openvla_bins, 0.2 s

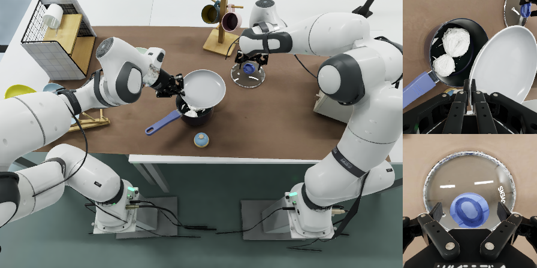R 235 -322 1146, 2 44 90, 99 10 -7, 88. L -76 -157 902, 54 23 81, 80 -43 -42, 6. Camera 930, -1 -44 -90

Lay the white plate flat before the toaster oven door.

121 120 100 125 117 121 255 128 128 128 128 128 128 0
